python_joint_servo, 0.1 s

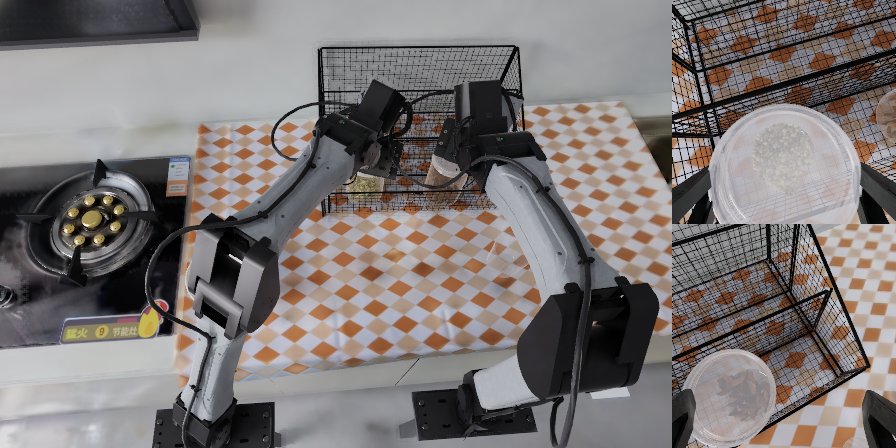R joints 4 90 79 -40 26 24, 419 -277 218, 60 -40 -70, -52 -86 5, 97. L joints -37 124 116 -49 -10 -15, 456 -76 161, 54 -18 -82, -33 -94 0, 81. Camera -46 19 827, 47 -3 -88, -7 -100 0
right.servo_j([0.066, 1.568, 1.376, -0.691, 0.451, 0.425])
right.gripper.move(0.097)
left.servo_j([-0.643, 2.160, 2.021, -0.852, -0.178, -0.257])
left.gripper.move(0.081)

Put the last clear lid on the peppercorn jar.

right.gripper.move(0.098)
left.servo_j([-0.640, 2.179, 2.047, -0.886, -0.171, -0.259])
left.gripper.move(0.040)
